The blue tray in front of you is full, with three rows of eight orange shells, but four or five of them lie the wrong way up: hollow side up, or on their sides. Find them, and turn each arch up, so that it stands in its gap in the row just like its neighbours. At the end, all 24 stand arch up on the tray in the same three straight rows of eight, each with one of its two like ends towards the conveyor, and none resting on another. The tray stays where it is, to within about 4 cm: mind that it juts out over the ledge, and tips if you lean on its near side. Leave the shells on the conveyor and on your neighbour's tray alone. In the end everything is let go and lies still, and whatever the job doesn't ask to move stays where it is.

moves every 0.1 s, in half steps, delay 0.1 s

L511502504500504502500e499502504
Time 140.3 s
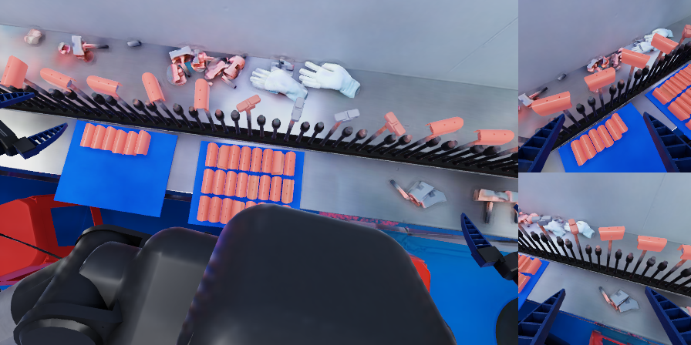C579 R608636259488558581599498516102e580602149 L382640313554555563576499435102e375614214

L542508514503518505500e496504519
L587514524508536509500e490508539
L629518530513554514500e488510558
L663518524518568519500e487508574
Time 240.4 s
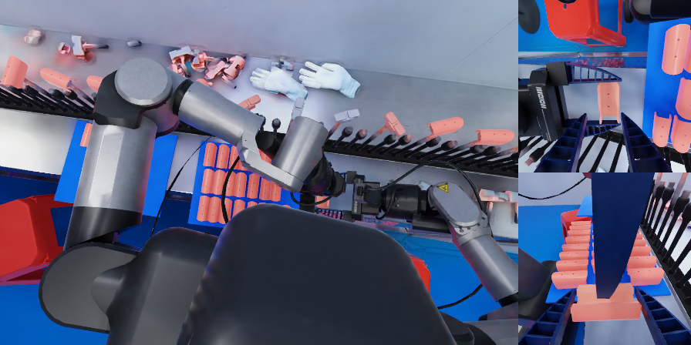C579 R536693274410541513514500599075e610625210 L538680273538592488409539513044e451606303

L484486503
L484488503500500498500
L488492503
R500500500460518506490 L492492502
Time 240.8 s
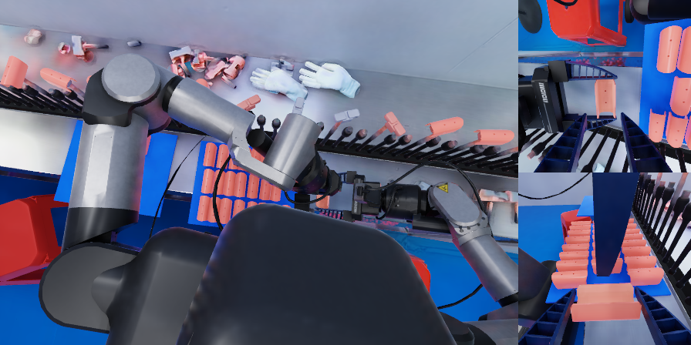C579 R536693274410541513514500599075e610625211 L535678274539591489409540513044e447604303

R500500500419536511490 L494490501
R504502501406540512490 L495490503
R505502503408540512490 L495490503
R502502502448524507490 L495494503
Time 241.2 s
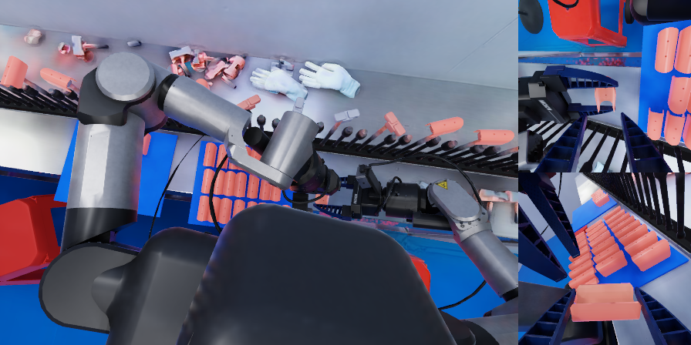C579 R536692273409540512535554577075e610623214 L535676274539591488409540513044e446603304

R502502502448524507490 L495494503
R502500500422534511490 L494492501
R504502501448522505490 L496494501
R502502502444524506490 L497494503
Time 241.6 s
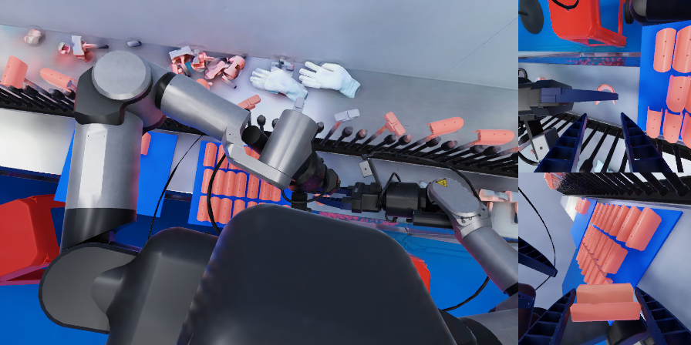C579 R536693273409540512542583536075e611621217 L534675274539591488409541513044e445602304

R502500502416538510490 L495494503
R504502501406542512490 L497498503
R504502501408542512490 L498502502
R502502502418536509490 L500506502
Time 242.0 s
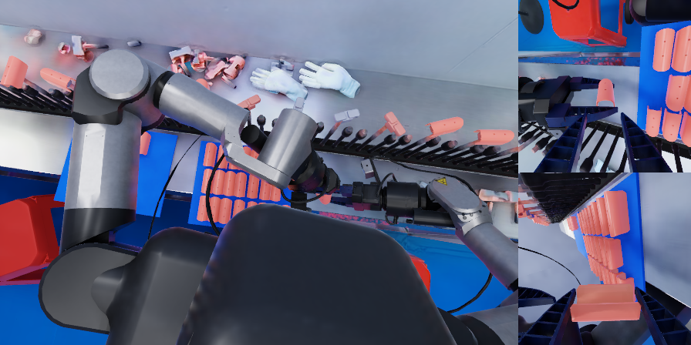C579 R536692273409540513535589471075e611619219 L534674274539591488409541513044e445602304

R502502502426532510490 L502508502
R502502502440526509490 L502508500
R504502499440526507490 L502508500
R502500502432530508490 L502510500
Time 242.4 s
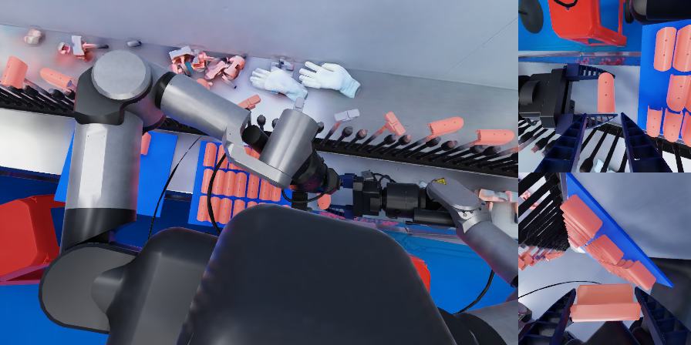C579 R536693273409540512517562423075e611618222 L534675274539591488409540513044e446602304

R502500502440528507490 L502510498
R502500500440526507490 L502510498
R502500500434530508490 L502510500
R502500502440526509490 L500510500
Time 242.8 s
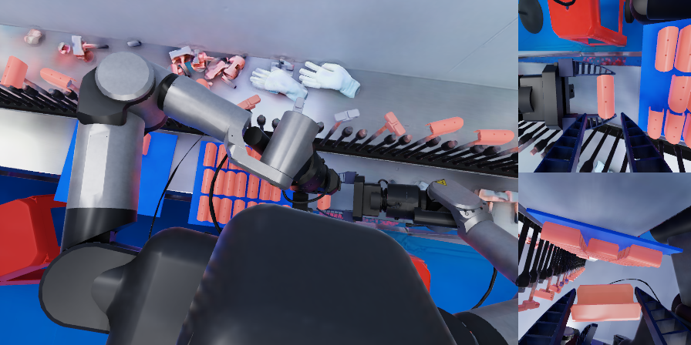C579 R536693273409541513495519402075e612616223 L535676274539591488409540513044e446603304

R502500500470512504490 L500506500
R500500502494502499504
R500500502500500500490
R500500500502500500493
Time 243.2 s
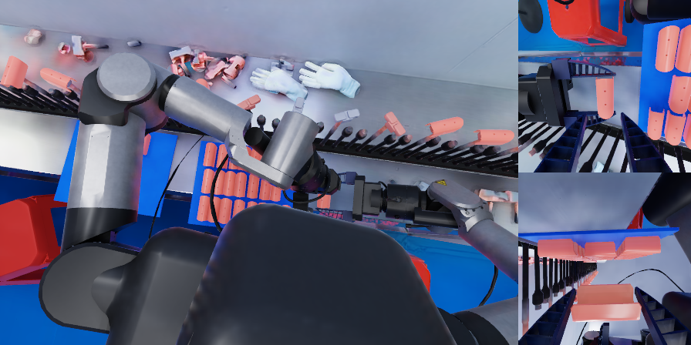C579 R536693273409541512486499401075e612615224 L535677274539591488409540513044e446604303

R500500502502500500493
R500498502500500500493
hold
hold
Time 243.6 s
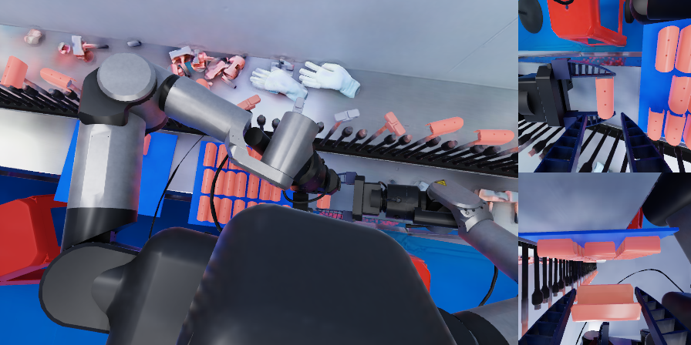C579 R536692273409541512486500401075e612615224 L535677274539591488409540513044e446604303

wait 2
L504512499
L508522498
L510526498
L510524498
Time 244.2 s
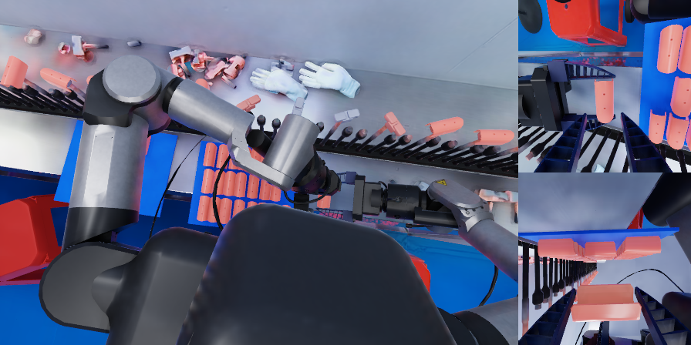C579 R536692273409541512486500401075e612615224 L536680274539591488409540513044e447605303

L506516499
L504516499
L506518499
L506518499
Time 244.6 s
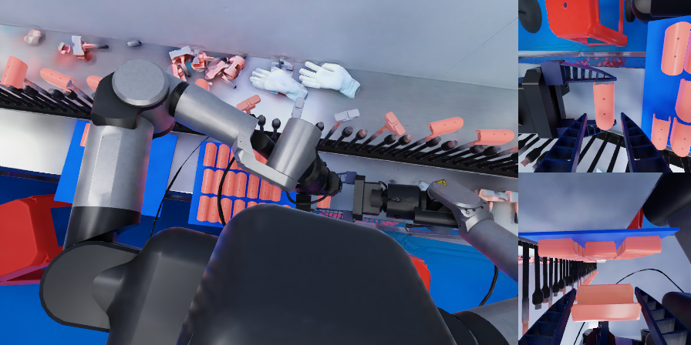C579 R536692273409541512486500401075e612615224 L538684274539591488409540513044e449608303

L506516499
L506514499
L505514497
L506510499
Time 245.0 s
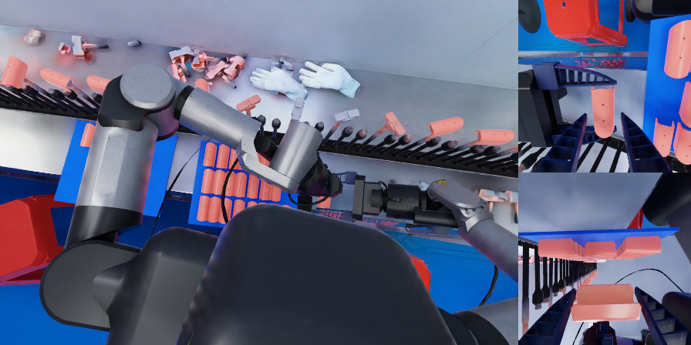C579 R536692273409541512486500401075e612615224 L539687274539591488409540513044e451610302

L504510499
L504510499
L502510500
L502508500
